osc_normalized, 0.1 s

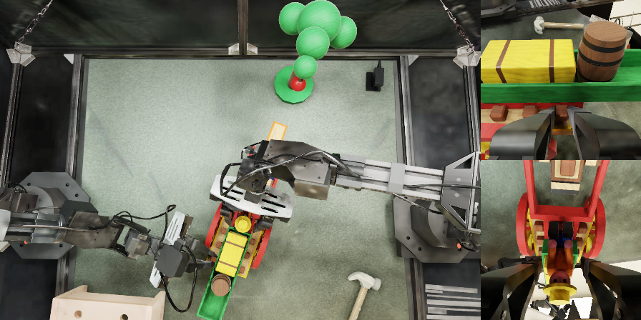R -15 -6 158, -47 15 -87, -28 -96 -1, 44. L -90 64 103, -30 -82 -49, -94 35 0, 11. Camera 14 -3 861, 15 1 -99, 1 -100 0

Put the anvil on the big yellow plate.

[0.008, 0.002, 0.012, 0.000, 0.000, 0.000, -0.54, 0.000, 0.000, 0.000, 0.000, 0.000, 0.000, 1.00]
